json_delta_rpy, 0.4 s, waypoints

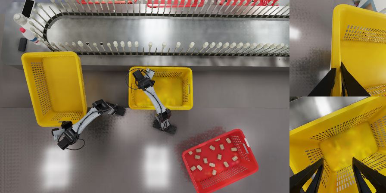R 283 29 238, 37 -10 -93, -8 -99 7, 68. L -214 486 285, 20 77 -60, 74 28 61, 9. Camera -1 -17 1532, 13 2 -99, 33 -94 2

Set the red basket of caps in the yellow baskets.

{"right": {"position": {"x": -0.6, "y": -18.1, "z": 13.7}, "rotation": {"roll": 2.6, "pitch": -0.3, "yaw": -1.8}, "grip": 0.70}, "left": {"position": {"x": 0.1, "y": 0.1, "z": 0.1}, "rotation": {"roll": 0.0, "pitch": -0.1, "yaw": 0.0}, "grip": 0.00}}
